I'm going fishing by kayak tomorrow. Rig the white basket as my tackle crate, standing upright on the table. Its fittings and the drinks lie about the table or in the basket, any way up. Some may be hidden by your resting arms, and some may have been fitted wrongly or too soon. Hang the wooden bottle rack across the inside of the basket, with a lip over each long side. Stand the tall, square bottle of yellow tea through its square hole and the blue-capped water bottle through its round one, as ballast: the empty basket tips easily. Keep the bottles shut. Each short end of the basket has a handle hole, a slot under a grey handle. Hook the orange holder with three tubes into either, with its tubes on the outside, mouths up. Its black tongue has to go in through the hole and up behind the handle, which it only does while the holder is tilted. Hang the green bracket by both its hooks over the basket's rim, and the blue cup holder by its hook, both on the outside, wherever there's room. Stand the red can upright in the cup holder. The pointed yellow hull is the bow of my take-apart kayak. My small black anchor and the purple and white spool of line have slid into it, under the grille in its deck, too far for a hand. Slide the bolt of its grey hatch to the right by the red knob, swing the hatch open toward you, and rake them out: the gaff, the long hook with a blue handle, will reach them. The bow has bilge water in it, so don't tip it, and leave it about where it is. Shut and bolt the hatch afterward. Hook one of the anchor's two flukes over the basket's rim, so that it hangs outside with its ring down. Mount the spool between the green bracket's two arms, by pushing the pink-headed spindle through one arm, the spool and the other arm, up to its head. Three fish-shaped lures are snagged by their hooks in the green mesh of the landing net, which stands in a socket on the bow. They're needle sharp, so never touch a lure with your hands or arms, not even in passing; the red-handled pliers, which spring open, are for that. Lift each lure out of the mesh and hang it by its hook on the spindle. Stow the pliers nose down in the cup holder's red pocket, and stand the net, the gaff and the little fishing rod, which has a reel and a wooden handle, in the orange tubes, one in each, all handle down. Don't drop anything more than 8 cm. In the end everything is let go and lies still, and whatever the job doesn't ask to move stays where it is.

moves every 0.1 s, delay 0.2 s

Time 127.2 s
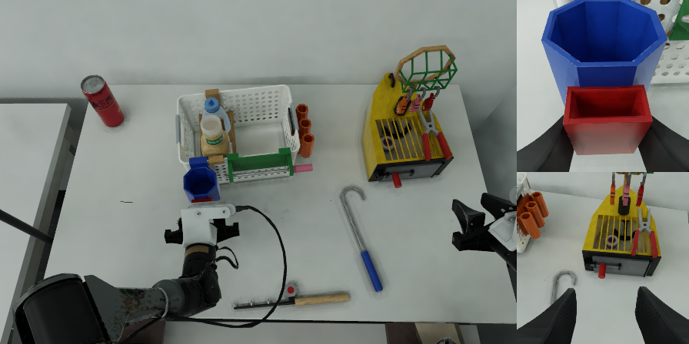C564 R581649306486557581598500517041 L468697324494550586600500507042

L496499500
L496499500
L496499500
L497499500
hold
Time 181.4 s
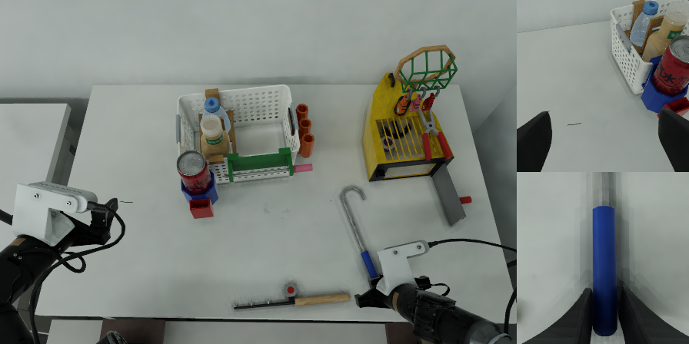C564 R557713287490591541597500523016 L429650310519557580597500477076

R500500500500499500490
R500500500500500500490
R499494500
R500488500
R500477501
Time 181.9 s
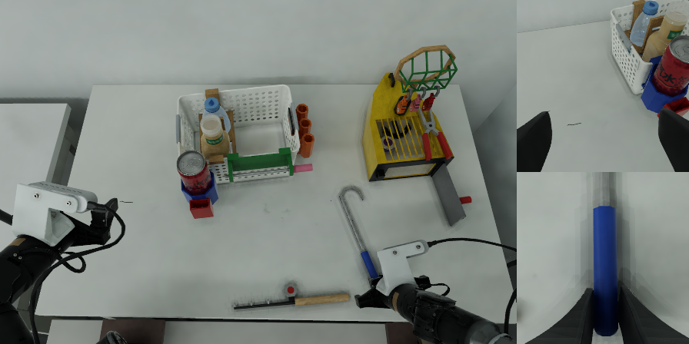C564 R557713287490591541597500524015 L429650310519557580597500477076

R500470501501500500490
R494462504504501504490
R489458508507503509490
R493454512510506512490
R498451513512508513490
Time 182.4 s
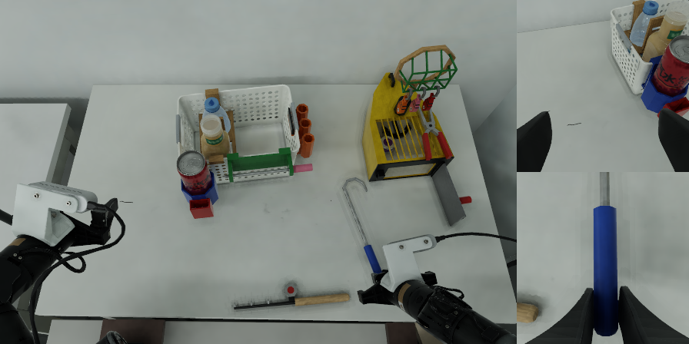C564 R556701289487588545598503521015 L429650310519557580597500477076

R515459510510509508490
R528469507507509503490
R524481504504506500490
R524490500501503496490
R528494498500503494490
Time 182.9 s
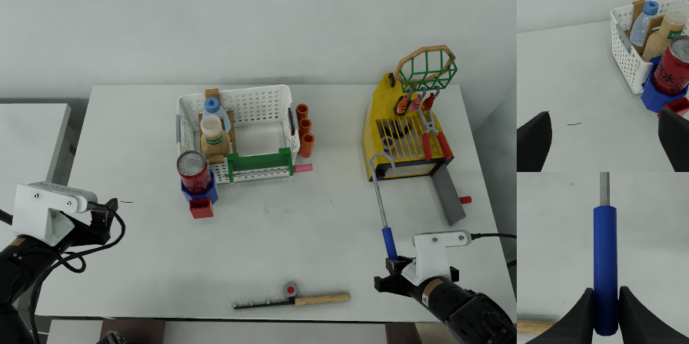C564 R561687291485582556599510510015 L429650310519557580597500477076

R530498495498502493490
R528501493496500494490
R522503493495498495490
R518504493496496496490
R513505494496496499490
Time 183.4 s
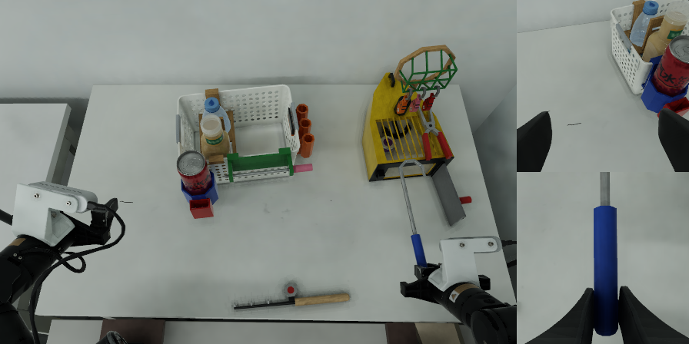C564 R575688287496586551600501506015 L429650310519557580597500477076

R511506495496495500490
R508507497497495503490
R506508498497494504490
R505509502498494507490
R505509504499494509490
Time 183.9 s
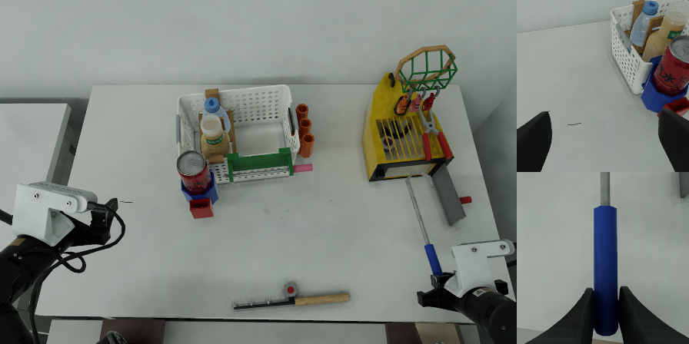C564 R581690283497589545599497512015 L429650310519557580597500477076

R505512507499495511490
R503513509499496512490
R501513509498497512490
R500509509499499511490
R499507508501501508490
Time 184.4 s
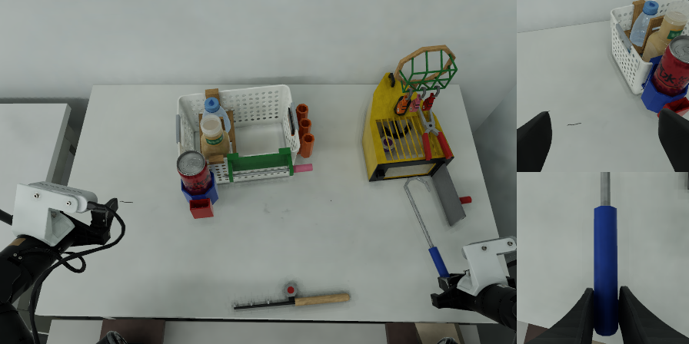C564 R586695284486591540598506520015 L429650310519557580597500477076

R497506508502502507490
R495506507502502506490
R493508505501502507490
R492509503501502507490
R492508503501502507490
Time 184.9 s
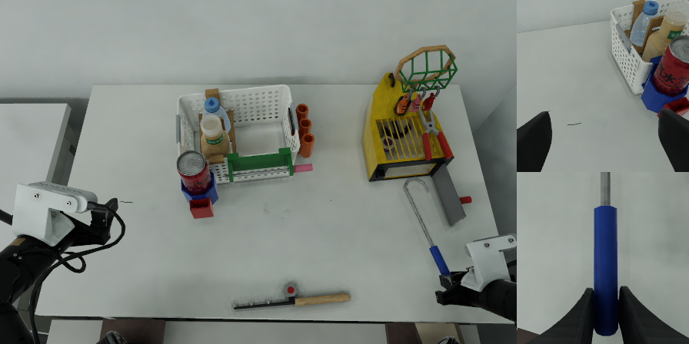C564 R588699286484591539597508522015 L429650310519557580597500477076

R492505503501502507490
R491502503501502507490
R490501502501502507490
R490500502501503507490
R490500502501503507490
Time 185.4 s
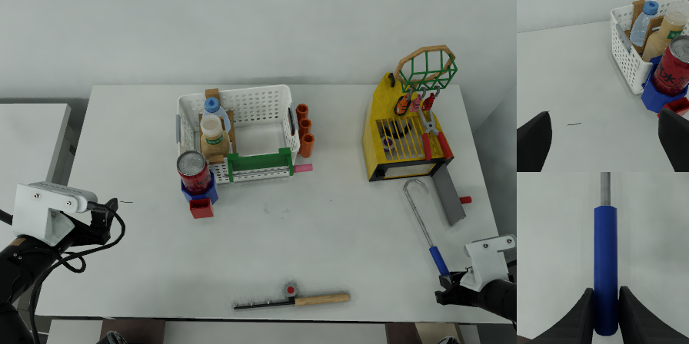C564 R589701286484591539597507522015 L429650310519557580597500477076

R490500502501503507490
R491500501501502506490
R493500500500501504490
R495500500
R497500500
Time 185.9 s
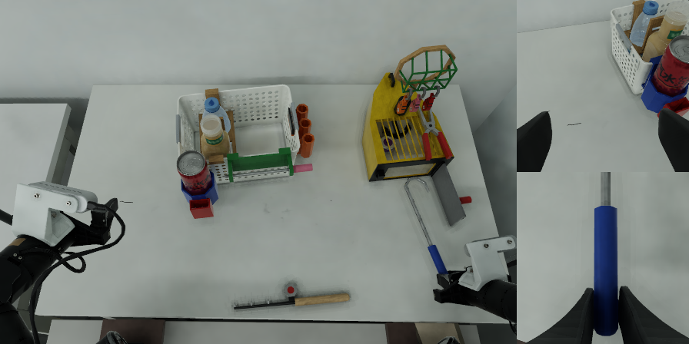C564 R588701287482589541598511519015 L429650310519557580597500477076

R497500500
R498500500
hold
hold
hold
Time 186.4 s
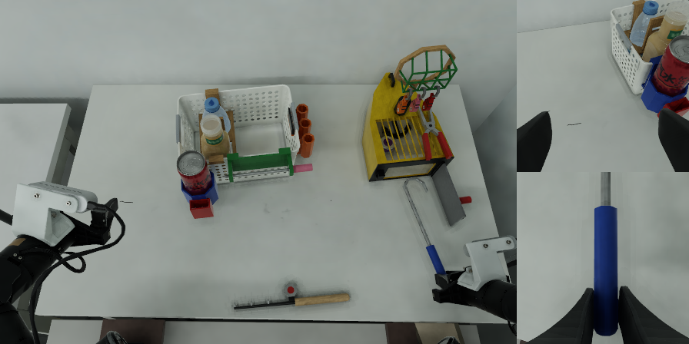C564 R587701287481589541597512519015 L429650310519557580597500477076

R498500507501499500490
R496501513
R496501521502500500490
R499499526502502499490
R500497529502503498490
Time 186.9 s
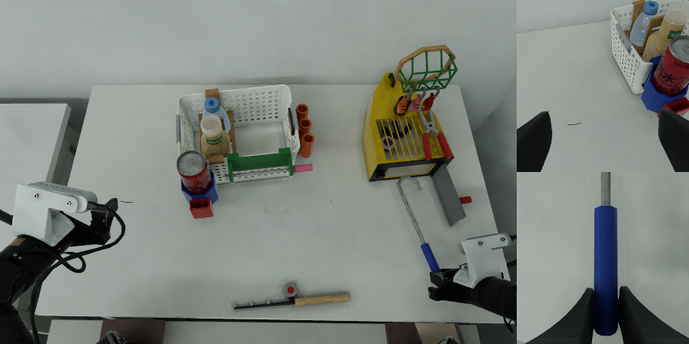C564 R584701288478589540597515521015 L429650310519557580597500477076

R501497531502503497490
R501497531503503497490
R501496532503502497490
R501495532503502497490
R501495533503502496490
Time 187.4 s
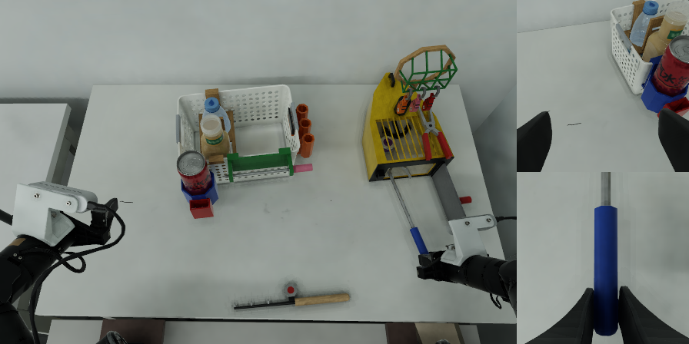C564 R581703298476589539596518520015 L429650310519557580597500477076

R501495533504502496490
R501494533504502496490
R501493533505502496490
R500493534505502496490
R500492534505501496490
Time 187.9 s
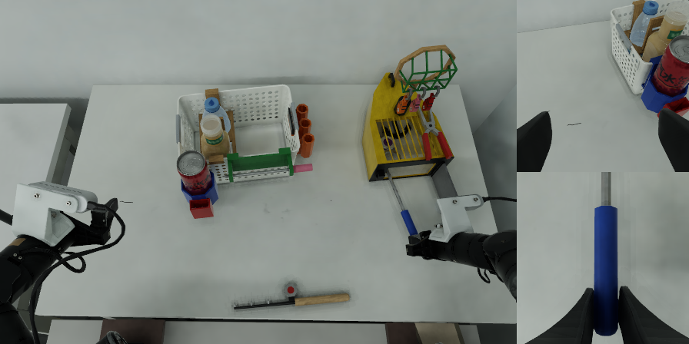C564 R578703308475589538596519519015 L429650310519557580597500477076

R500491534505501496490
R503491526506501495490
R504491524506500495490
R504490524506500495490
R504490524506500495490
